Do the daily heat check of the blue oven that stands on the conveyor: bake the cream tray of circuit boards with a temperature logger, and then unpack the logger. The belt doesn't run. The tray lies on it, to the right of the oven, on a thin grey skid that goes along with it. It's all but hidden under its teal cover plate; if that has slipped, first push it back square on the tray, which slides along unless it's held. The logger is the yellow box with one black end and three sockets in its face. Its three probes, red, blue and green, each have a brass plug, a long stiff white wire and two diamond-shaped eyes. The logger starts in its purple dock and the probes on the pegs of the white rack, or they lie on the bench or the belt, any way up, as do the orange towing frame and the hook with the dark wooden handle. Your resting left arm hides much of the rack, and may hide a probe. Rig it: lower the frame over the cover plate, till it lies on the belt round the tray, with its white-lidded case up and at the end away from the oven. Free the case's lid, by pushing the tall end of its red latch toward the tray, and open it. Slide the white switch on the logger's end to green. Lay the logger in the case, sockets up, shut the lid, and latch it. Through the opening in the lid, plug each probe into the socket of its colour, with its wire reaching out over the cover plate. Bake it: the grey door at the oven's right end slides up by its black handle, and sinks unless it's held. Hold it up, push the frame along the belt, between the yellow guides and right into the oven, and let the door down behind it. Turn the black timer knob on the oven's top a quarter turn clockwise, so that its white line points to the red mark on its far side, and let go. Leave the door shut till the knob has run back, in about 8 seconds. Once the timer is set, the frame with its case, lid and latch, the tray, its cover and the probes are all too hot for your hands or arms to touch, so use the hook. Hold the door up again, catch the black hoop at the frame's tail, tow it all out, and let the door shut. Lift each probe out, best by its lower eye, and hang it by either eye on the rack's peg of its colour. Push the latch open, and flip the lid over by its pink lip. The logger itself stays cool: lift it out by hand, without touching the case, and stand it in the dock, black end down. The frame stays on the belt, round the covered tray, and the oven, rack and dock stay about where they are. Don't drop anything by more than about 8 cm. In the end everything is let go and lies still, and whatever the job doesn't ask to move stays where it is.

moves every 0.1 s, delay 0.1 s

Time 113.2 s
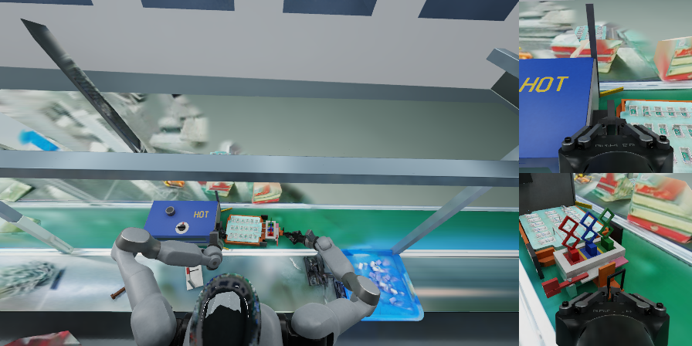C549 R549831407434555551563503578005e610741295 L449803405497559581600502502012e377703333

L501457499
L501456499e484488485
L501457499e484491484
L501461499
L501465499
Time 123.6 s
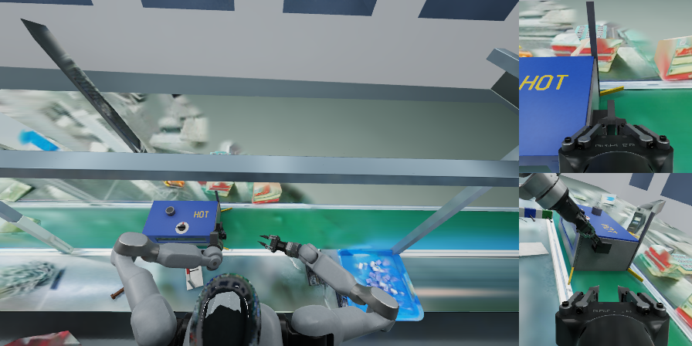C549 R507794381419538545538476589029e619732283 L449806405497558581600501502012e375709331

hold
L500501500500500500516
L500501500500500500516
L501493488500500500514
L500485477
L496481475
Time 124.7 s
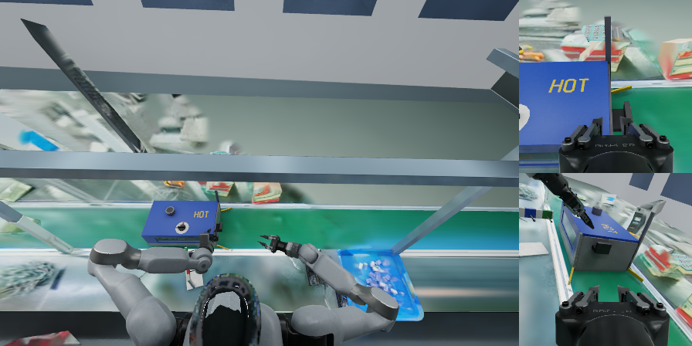C549 R507794381419538545538476589029e619732283 L436793395499564576600502500027e360700314

L437482496492498500500
L439483497492499500500
L439487498492499499500
L438490500493498499500
L448496500494498500500
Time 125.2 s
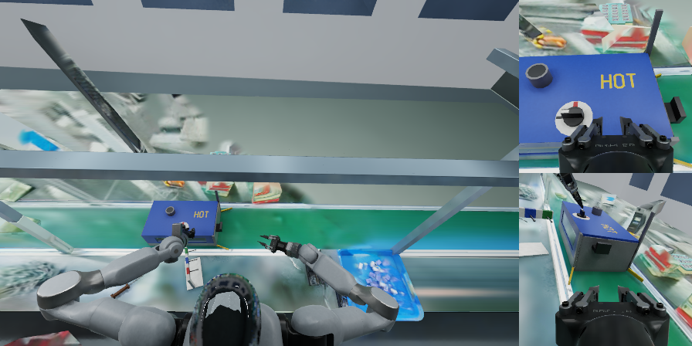C549 R507794381419538545538476589029e619732282 L405787393499576565600501500027e346696285

L457501500495498500500
L472503500497499500500
L479503501498499500500
L490501501
L493499502
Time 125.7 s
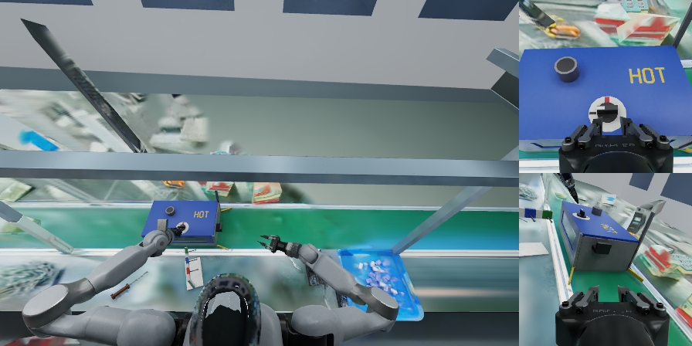C549 R507794381419538545538476589029e619732282 L393789393499580561600501501027e344696276

L498499501
L498499500
L498499500
L498499500
L498499500
L498499500
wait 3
L499500500500500500532
L499500500500500500532
L500508507500500500522
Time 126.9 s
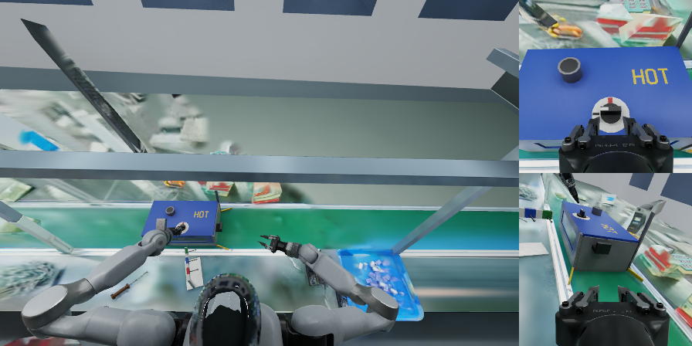C549 R507794381419538545538476589029e619732282 L392788393498580561600501501054e345696277

L500516513500500500506
L499522514
L497522514
L498518512
L498514509
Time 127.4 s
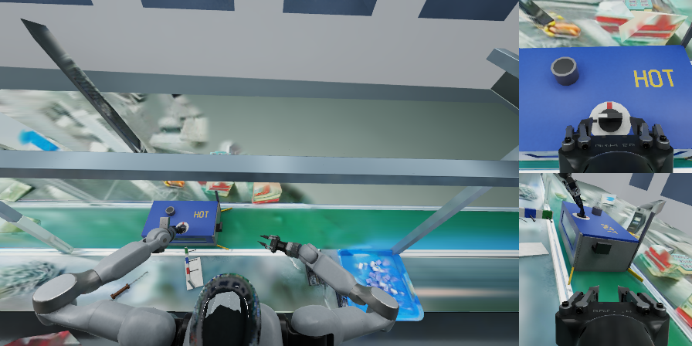C549 R507794381419538545538476589029e619732282 L393795400498579561600501501059e346696284

L498508504
L499504500
hold
hold
hold
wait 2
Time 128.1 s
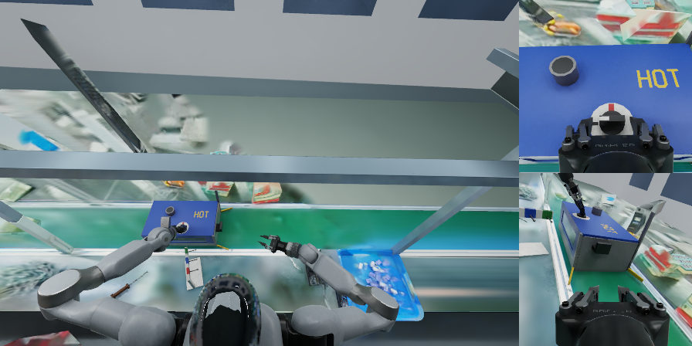C549 R507794381419538545538476589029e619732282 L392798401498580561600501501059e347696287

hold
hold
L501500500500500500460
L500500500500500500460
L500500500500500500460
L499500500500500500461
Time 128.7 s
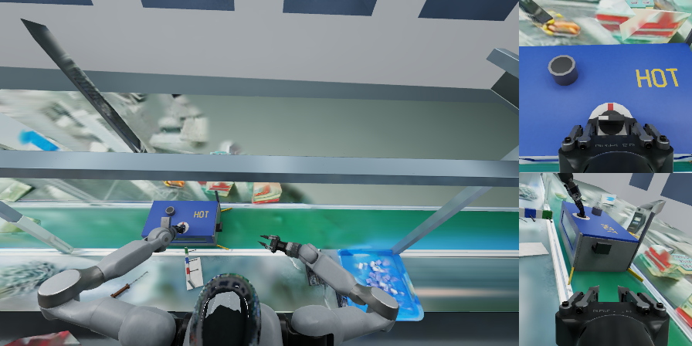C549 R507794381419538545538476589029e619732282 L392798401498579561600501501040e347696287

L499500500500500500461
L499500500500500501461
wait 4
L500500500500507500490
L500500500500515500490
L500500500500521499490
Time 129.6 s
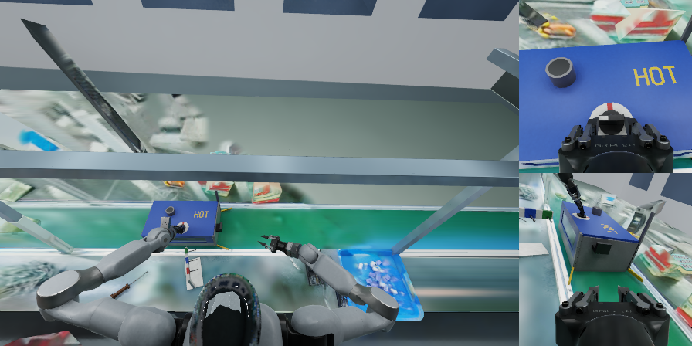C549 R507794381419538545538476589029e619732282 L392798401502579561600502493040e346696286

L500500499500524499490
L500500499499524499490
L500500499499524499490
L500500499499525499490
L500500499499525499490
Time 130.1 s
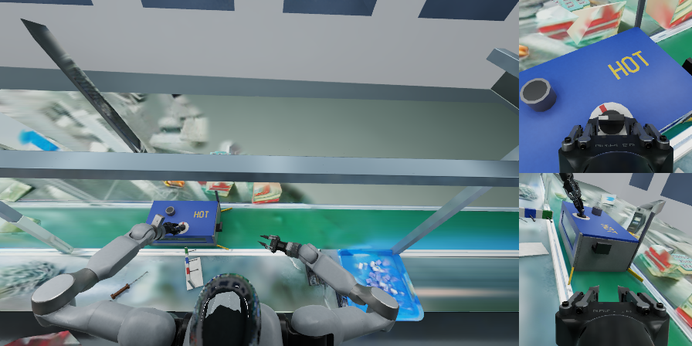C549 R507794381419538545538476589029e619732282 L393798401529579554587503450040e346695284

L500500499499525499490
L500500499499525499490
L500500499499525499490
L500499499499525499490e510505530
L500499499499525499490e512507533
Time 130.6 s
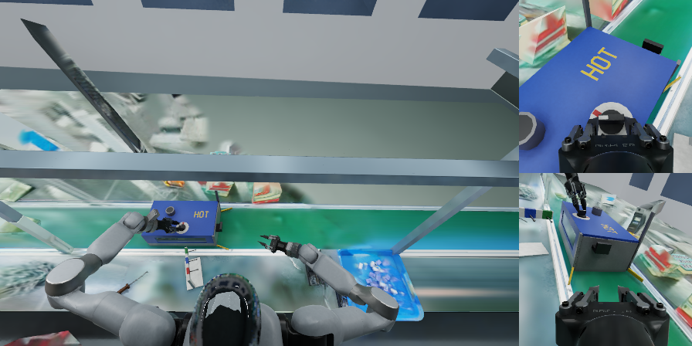C549 R507794381419538545538476589029e619732282 L393798401550579534554502416040e350694296

L500499499499526499490
L500500498499525500490
L500500498499524500490
L500500498500520499490
L500500498499517499490
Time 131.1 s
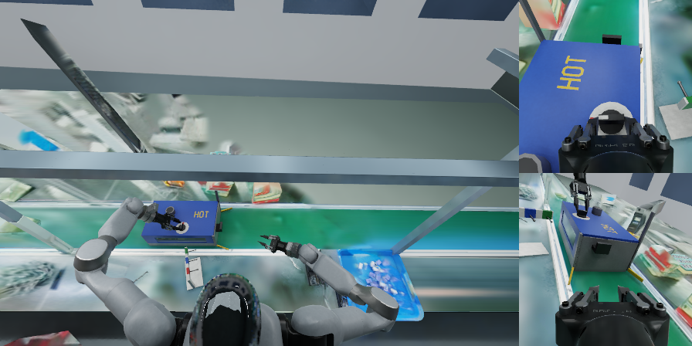C549 R507794381419538545538476589029e619732282 L394798401560580507508502400040e359697315

L500499498499511500490
L500499499499507500490
L501500499500503499490
hold
hold
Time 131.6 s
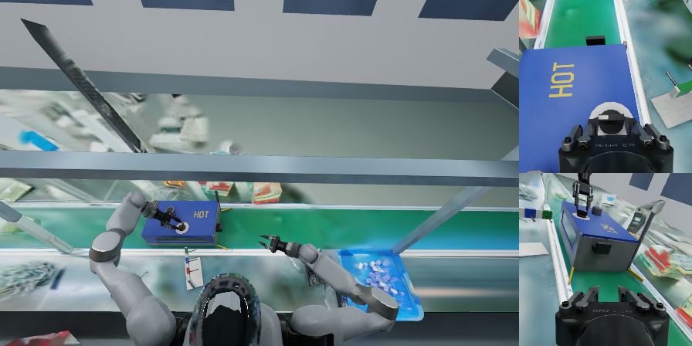C549 R507794381419538545538476589029e619732282 L394798401561579499496502400040e364700322

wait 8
L501499499499501500522
L501499499499501500522
L496487499500500500520
L490474503501499501506
L484473500500498502500
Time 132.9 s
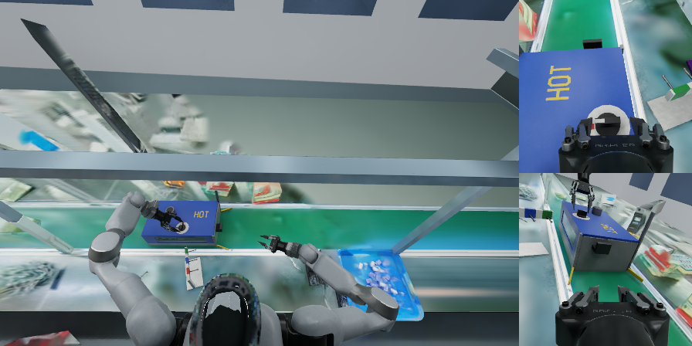C549 R507794381419538545538476589029e619732282 L394795399561579498496501400061e364699321

L484479496498498503500
L477493485495496506500
L472502478492495509500
L464510466488494512500e493486488
L458512460487493514500e493485487
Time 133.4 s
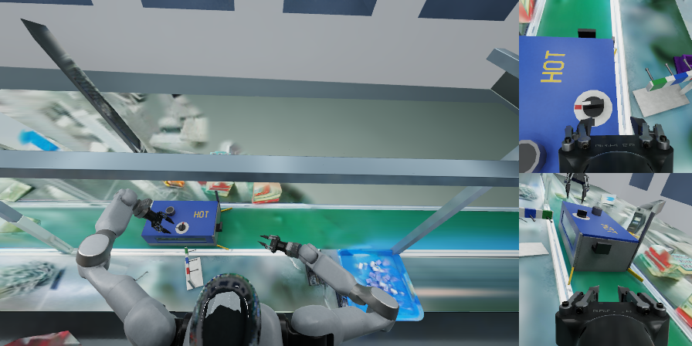C549 R507794381419538545538476589029e619732282 L381791390551586491503488401061e360693315

L453515456486492515500
L454516456485492515500
L456518457485492515500
L455519458486492515500
L454522457486492515500
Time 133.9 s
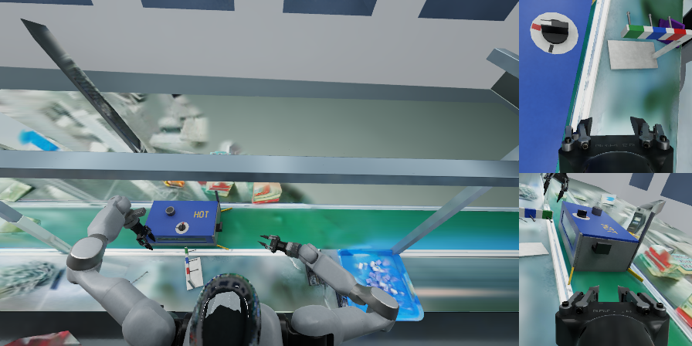C549 R507794381419538545538476589029e619732282 L359799369530592475520468407061e357690312

L455523458486492515500
L454524458486492515500
L454525459486493515500
L455526460486493515500
L456525462487493515500
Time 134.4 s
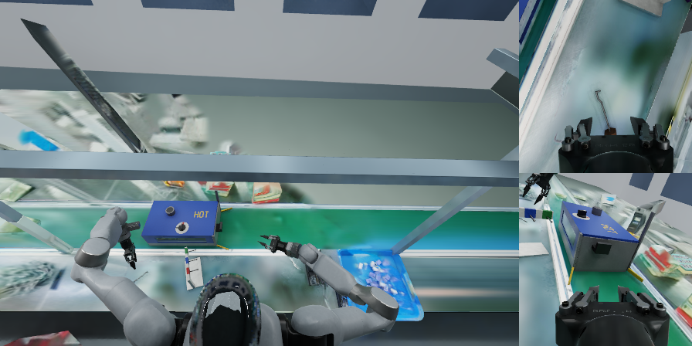C549 R507794381419538545538476589029e619732282 L337812346511588454541454421061e359695315

L463521470490494512500
L468517477492495510500e513523515
L477510487496496508500e511516513
L481504493497498506500
L489501498499499503500
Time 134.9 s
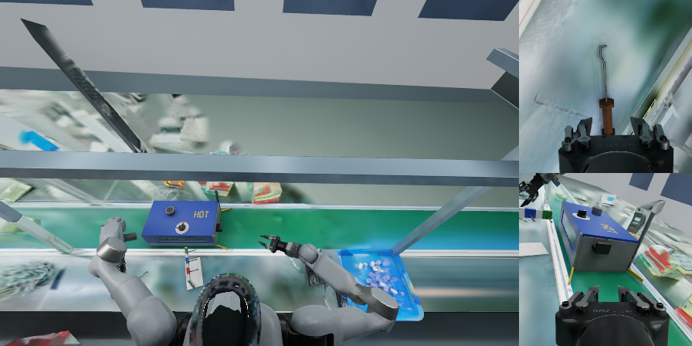C549 R507794381419538545538476589029e619732282 L323822332502581441555450433061e364706321

L494500503
L495498504
L496498504
L496499504
L496499503
L497499503
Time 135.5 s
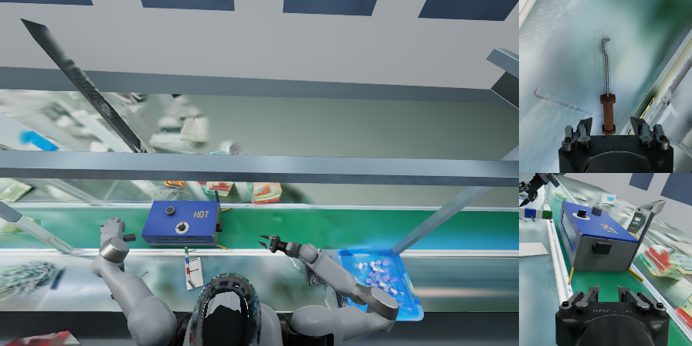C549 R507794381419538545538476589029e619732282 L322822331501580441556450434061e365708322

L497498504
L496498504
L496498503
L496499503
L496499503
L496499503
L496498504
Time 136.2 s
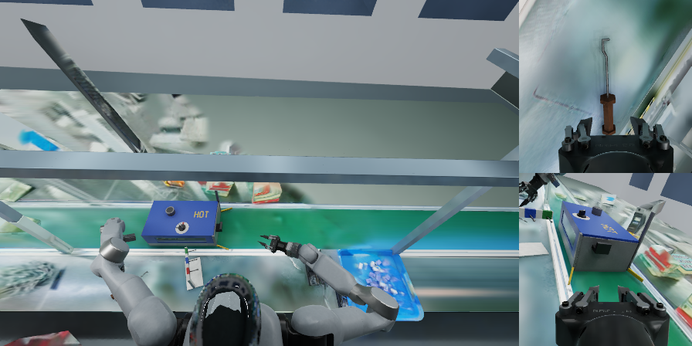C549 R507794381419538545538476589029e619732282 L322822331501580441556450434061e365708322

L497498504
L497498504
L497499503
L496499503
L496499503
L496498503
L497498504
L497499503
L496499503
L496499503
L496498503
L497498504
L497499504
L497499503
L497499503
L497499503
L496498503
L496498504
L497499502
L497499502
L497499502
L497499502
L497499502
L498499502
L498499502
L498499501
L498499501
L498499501
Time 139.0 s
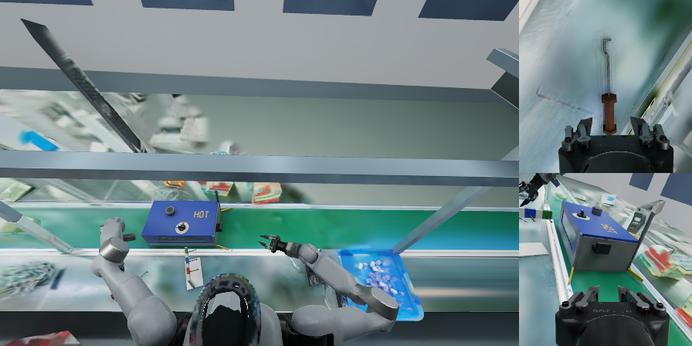C549 R507794381419538545538476589029e619732282 L321822332501581441556451433061e365708322

L498500501
L498500501
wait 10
L501511493500500500468
L502522486500499500468
L504524482500499500478
L502521483500499500494
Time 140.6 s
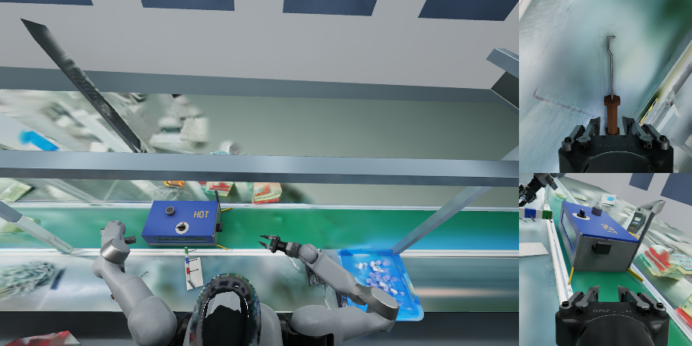C549 R507794381419538545538476589029e619732282 L321827329500581442557452433033e365710321

L503516487
L502512490
L501506496
L501502498
hold
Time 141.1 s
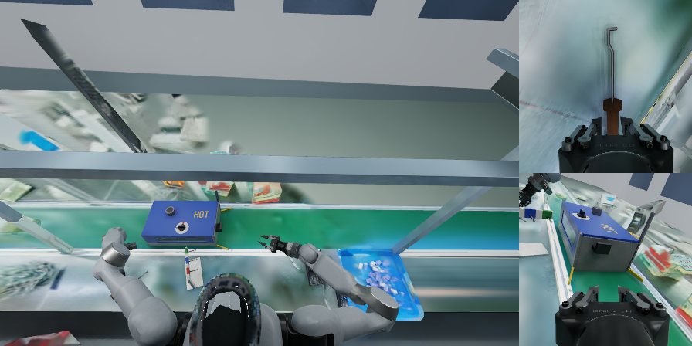C549 R507794381419538545538476589029e619732282 L321833324500581441557452434029e365713320

hold
L501500500500500500470
L501500500500500500470
L500500500500500500482
L500499499500500500482
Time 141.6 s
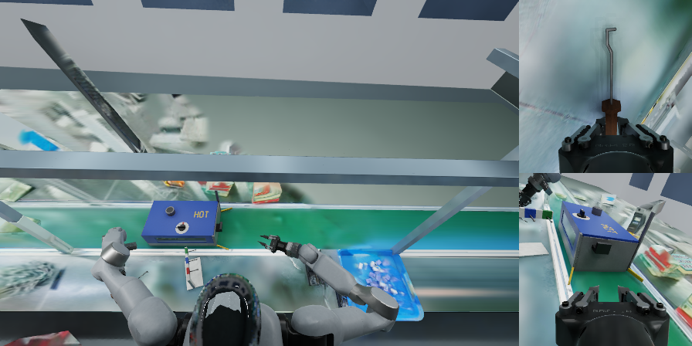C549 R507794381419538545538476589029e619732282 L321834324500581441557452434019e364712319

L500499499500500500482
hold
hold
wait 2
L500486500
L500472501
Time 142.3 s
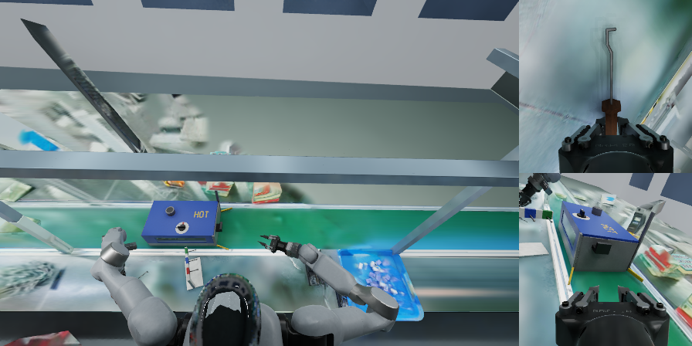C549 R507794381419538545538476589029e619732282 L321831324500581441557452433019e363709318

L509468510503498499490
L519471517506496499490
L529469529509494499490
L535466536512493499490
L539464541514492498490
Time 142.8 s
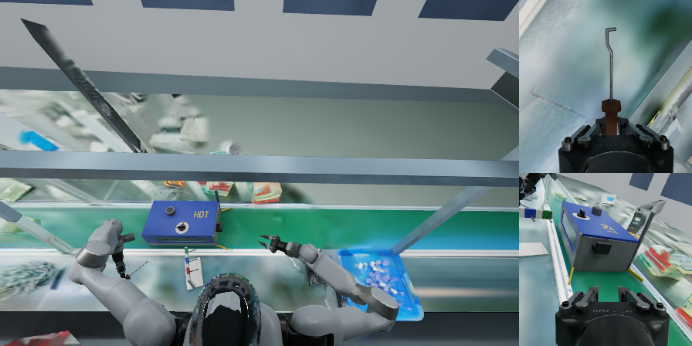C549 R507794381419538545538476589029e619732282 L328816333504587451563459434019e357694311

L542464540513492497490e492468476
L542464540513492497490e494473478
L542464540514492497490
L544466538514491496490
L546466539515491496490
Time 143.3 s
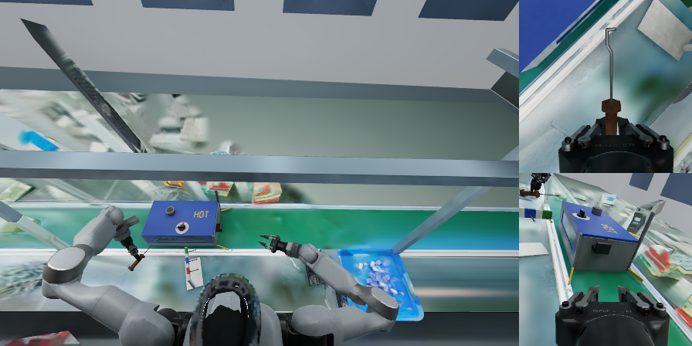C549 R507794381419538545538476589029e619732282 L348798353514596475573473437019e352679299

L548466541515492495490e506466491
L549469537514492494490
L545472533513491495490
L549474532514491493490e508473492
R494503502 L552477531514491492490
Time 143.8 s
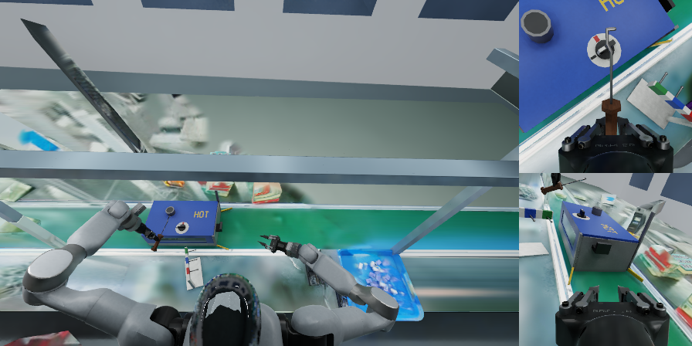C549 R507794381419538545538476589029e619732283 L374782374527596506581480445019e353667292

R488506504 L555480529513490491490
R484508505 L560484527513490489490e493508486
R485508505500501499500 L562485528514490489490
R489507504 L565490524513489487490
R491504503 L568492522513489485490e495515498
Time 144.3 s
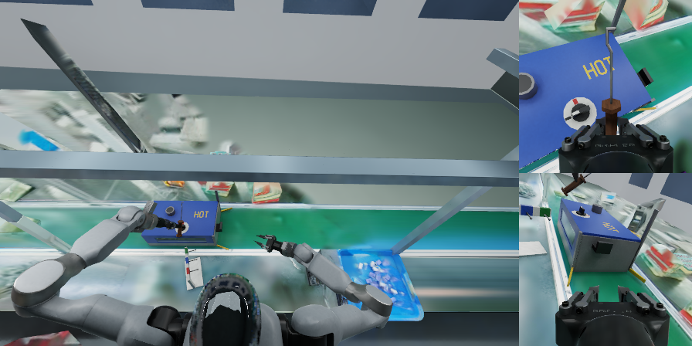C549 R501797383420539545539476589029e616736286 L406773391541583539588475460019e351670286

R496503503 L568500516511488485490e498512507
R499501502 L568506512510488485490
L570511507509487483490
L568516503507487483490
L567523497505487484490
